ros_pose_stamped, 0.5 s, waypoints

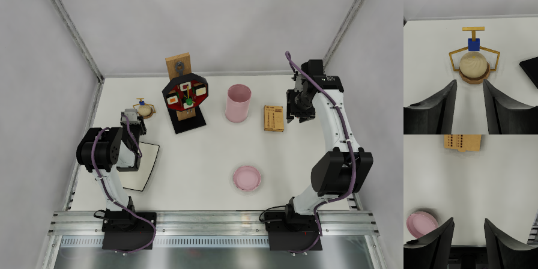R 330 -316 215, 35 -2 -94, -3 -100 1, 37. L 426 312 92, 100 2 -6, 2 -100 -3, 34. Camera -160 2 970, 49 3 -87, 0 -100 -3
right_pose: {position: {x: 0.3301, y: -0.3163, z: 0.2149}, orientation: {x: 0.984, y: -0.015, z: 0.179, w: 0.006}}
right_gripper: {position: 0.0370}
left_pose: {position: {x: 0.4260, y: 0.3124, z: 0.0920}, orientation: {x: -0.727, y: 0.003, z: -0.687, w: 0.018}}
left_gripper: {position: 0.0340}

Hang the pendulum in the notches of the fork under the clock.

right_pose: {position: {x: 0.3300, y: -0.3164, z: 0.2149}, orientation: {x: 0.984, y: -0.015, z: 0.179, w: 0.006}}
right_gripper: {position: 0.0375}
left_pose: {position: {x: 0.4474, y: 0.3084, z: 0.0970}, orientation: {x: -0.717, y: 0.003, z: -0.697, w: -0.002}}
left_gripper: {position: 0.0343}
